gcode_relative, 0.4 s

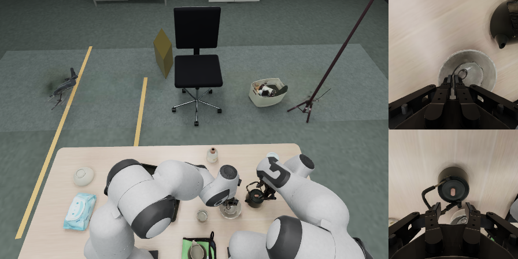R 283 -342 134, -1 31 -95, -100 -1 0, 45. L 252 -169 73, -7 -7 -100, -49 -87 9, 5. Camera -82 10 1206, 57 -3 -82, -4 -100 1

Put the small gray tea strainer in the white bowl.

T1 G91 G1 X0.0 Y0.0 Z0.0 A0.0 B0.0 C0.0 S45.0
T2 G91 G1 X-0.1 Y-0.1 Z-2.8 A-0.1 B-0.1 C0.0 S1.8
